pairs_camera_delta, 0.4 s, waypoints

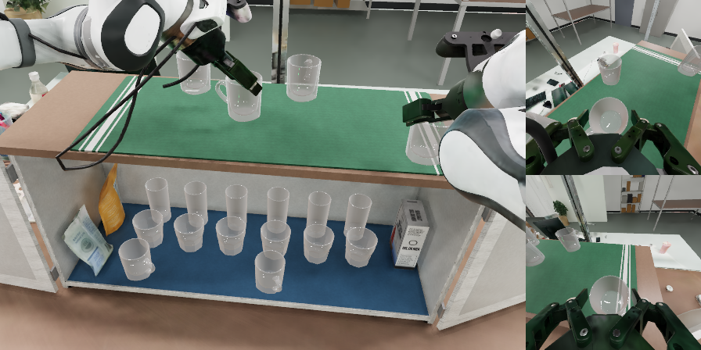R 300 -96 748, -7 7 100, 100 -2 7, 88. L -34 -187 855, 54 37 76, 56 52 -65, 87. Camera 903, 2 -79 -61

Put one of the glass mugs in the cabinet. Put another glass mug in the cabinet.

R: position x=+0 y=+1 z=+0 rotation rx=-0.1 ry=+0.0 rz=-0.2 grip=-40 | L: position x=+0 y=+0 z=-1 rotation rx=-0.2 ry=-0.5 rz=-0.3 grip=-39
